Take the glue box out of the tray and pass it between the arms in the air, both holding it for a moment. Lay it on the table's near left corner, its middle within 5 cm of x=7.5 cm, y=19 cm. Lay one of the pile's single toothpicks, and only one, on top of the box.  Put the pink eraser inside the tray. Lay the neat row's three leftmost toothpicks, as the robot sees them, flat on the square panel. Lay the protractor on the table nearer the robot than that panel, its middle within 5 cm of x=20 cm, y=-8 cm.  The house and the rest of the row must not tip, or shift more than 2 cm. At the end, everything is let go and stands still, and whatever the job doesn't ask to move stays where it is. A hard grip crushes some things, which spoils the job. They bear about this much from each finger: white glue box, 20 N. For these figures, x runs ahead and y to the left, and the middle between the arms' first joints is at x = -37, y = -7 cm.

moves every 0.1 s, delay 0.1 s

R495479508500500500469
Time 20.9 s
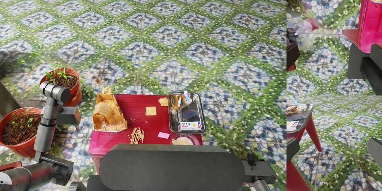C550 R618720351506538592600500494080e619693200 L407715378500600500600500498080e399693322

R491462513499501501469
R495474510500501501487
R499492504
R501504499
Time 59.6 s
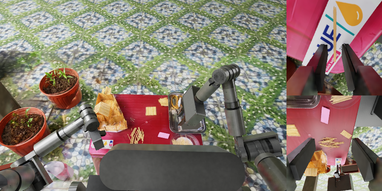C550 R543692376466594502496500400042e600678331 L440741371499600500546500411015e383689323

L506465502
L511460502
L509475503
L504492503
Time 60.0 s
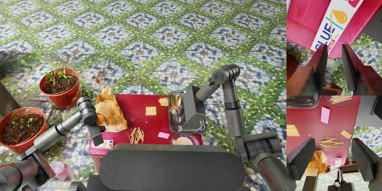C550 R543692376466594502496500400042e600678331 L442727371499600500546500411015e385686328

hold
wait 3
R496506503499502499500e496501499
R487520509498505497500e488501497
R477538514496507494500e478502495
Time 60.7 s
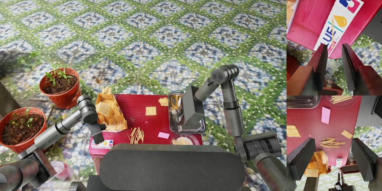C550 R542694377467594502493500400042e598678330 L443726371499600500545501411015e386685329

R472555515495508490500e470502493
R472566511496508486500e465502491
R478567506498507484500e464501489
R485563502499504484500e467500489
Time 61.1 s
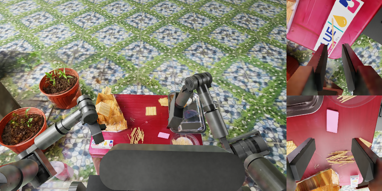C550 R533718385484599501479497402042e587679328 L443726371499600500545501411015e386685329

R490550497500502487500e473499490
R494530496500501492500e484500494
R497512497500500497500e493499498
R499502499
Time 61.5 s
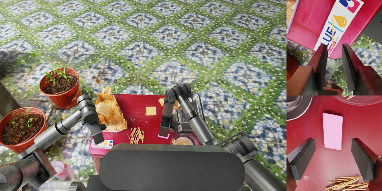C550 R530736385499600500476500403042e578679325 L443726371499600500545501411015e386685329

hold
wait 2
R500509501e500501500
R501526502e502504497
R503530501e502505497
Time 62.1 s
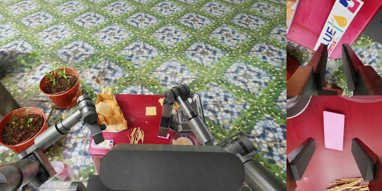C550 R529739386499600501476501403042e577680325 L443726371499600500545501411015e386685329

R503515499e501502498
R501504499
hold
hold
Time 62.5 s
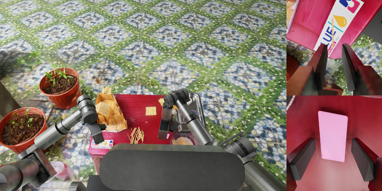C550 R529745386499600501476500403042e578681324 L443726371499600500545501411015e386685329

hold
R500501500
R500502500
R500502500
R500502499
R500503499
R500503500
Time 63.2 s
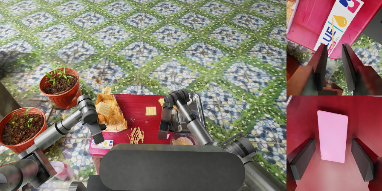C550 R529745386499600501476500403042e578681323 L443726371499600500545501411015e386685329

R500503500
R500502500
R500503500
R500503500
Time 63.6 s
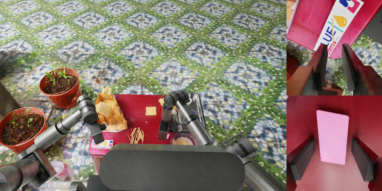C550 R529746386499600501476500403042e578681323 L443726371499600500545501411015e386685329

R500503500
R500500500
R500500500
R500500500
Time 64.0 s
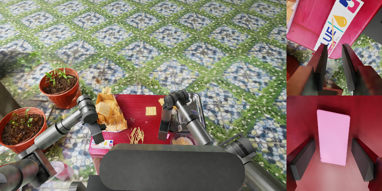C550 R529747386499600500476500403042e578681323 L443726371499600500545501411015e386685329

R501499500
R501498499
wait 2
R500501500500500500495
R500501500500500500495
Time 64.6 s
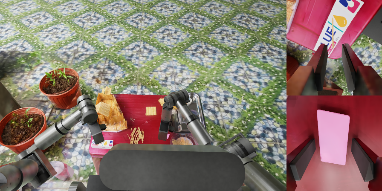C550 R529746386499600501476500403040e578681323 L443726371499600500545501411015e386685329

R500500500500500500494
R500500500500500500494
R500500500500500500494
R500500500500500500494
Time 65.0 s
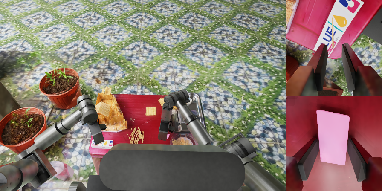C550 R529746386499600501476500403032e578681323 L443726371499600500545501411015e386685329

R500500500500500500494
R500500500500500500495
R500500500500500500495
R500500500500500500507
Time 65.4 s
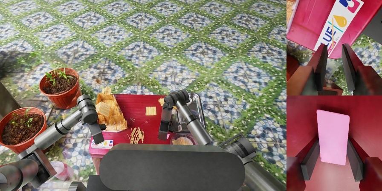C550 R529746386499600501476500403030e578681323 L443726371499600500545501411015e386685329

hold
hold
hold
R500482500
R500464500
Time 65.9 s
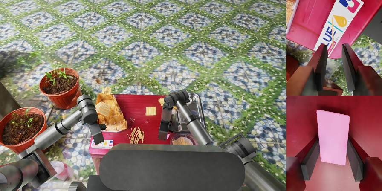C550 R529745385499600500476500403030e578681324 L443726371499600500545501411015e386685329

R507456510
R514452518
R510471514
R503491506
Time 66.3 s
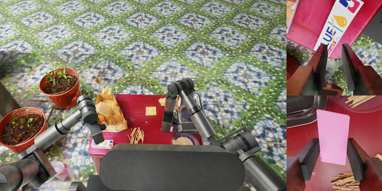C550 R533729389500600500476500403030e579676328 L443726371499600500545501411015e386685329

hold
hold
R503501502500499500500e501501500
R513503507500496501500e505503499
R527505514501494501500e510506498
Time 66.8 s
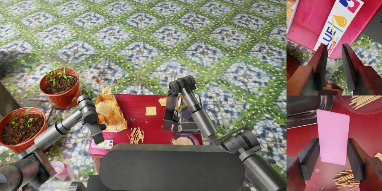C550 R534728390499600501478500402030e580676329 L443726371499600500545501411015e386685329

R539508517500493501500e514508497
R548511518500491501500e516509497
R555513517500491500500e518510496
R558515514499492499500e518510496
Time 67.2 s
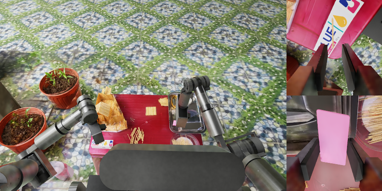C550 R552731397499600501492501400030e586679328 L443726371499600500545501411015e386685329

R553514509499493499500e516508496
R543511505499495500500e513508496
R528507502499497500500e509505497
R510503500e504502499
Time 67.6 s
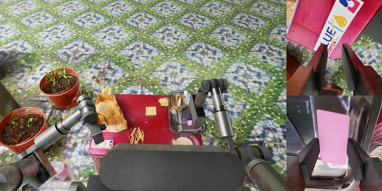C550 R572736400500600500502500400030e591682326 L443726371499600500545501411015e386685329

R502501500
hold
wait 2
R500508500e500502498
R500523501e501506495
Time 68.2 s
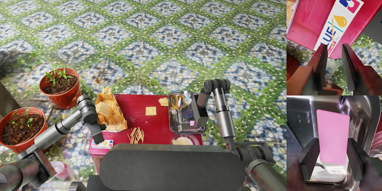C550 R574737400500600500503500400030e592682326 L443726371499600500545501411015e386685329

R500526499e502506495
R501513497e501504496
R501503499
hold
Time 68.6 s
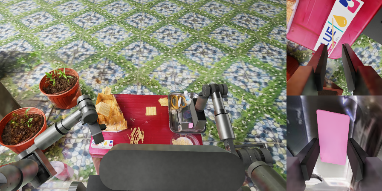C550 R574744400500600500503500400030e592684324 L443726371499600500545501411015e386685329

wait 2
R500501500
R500502500
R500502500
R500503500
R500503500
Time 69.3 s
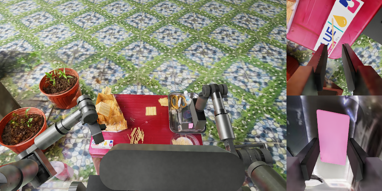C550 R574745400500600500503500400030e592684324 L443726371499600500545501411015e386685329

R500503499
R500502500
R500503500
R500503500
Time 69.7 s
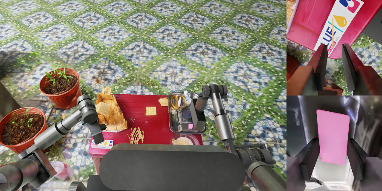C550 R574746400500600500503500400030e592684324 L443726371499600500545501411015e386685329

R500500500
hold
hold
hold
R500500500500500500514
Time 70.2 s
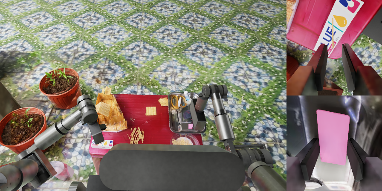C550 R574746400499600500503500400030e592684324 L443726371499600500545501411015e386685329

R500500500500500500513
hold
hold
hold
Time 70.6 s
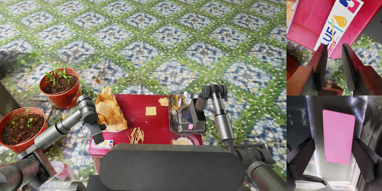C550 R574746401499600501503501400043e592684324 L443726371499600500545501411015e386685329

hold
R500486500
R500472500
R500467502501500500469
R500466503501500500469
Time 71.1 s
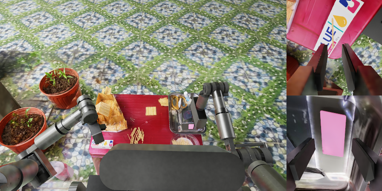C550 R574740399500600499503499400034e592683325 L443726371499600500545501411015e386685329

R500481502501500500487
R500494502
hold
hold
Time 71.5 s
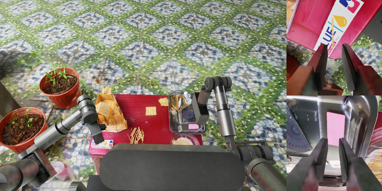C550 R574732400500600501503501400012e592681327 L443726371499600500545501411015e386685329

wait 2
R490500498500497500500e496499500
R463500491500489500500e487499498
R430501480501480501500e476500495
R406501466501472501500e467500491
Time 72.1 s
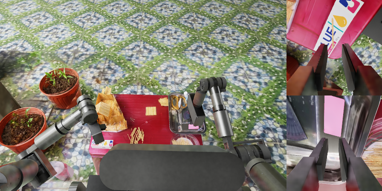C550 R564733398500600501514501401012e589681326 L443726371499600500545501411015e386685329

R394502451501467500500e461499488
R396503440501466500500e460498486
R405504433500467499500e462497485
R423504435500470498500e466496487
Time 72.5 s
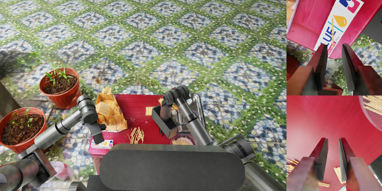C550 R521735378499600500557501418012e574681322 L443726371499600500545501411015e386685329

R444503445500476498500e475497489
R468501466500486499500e485498492
R488500487501495500500e494500496
R498500497
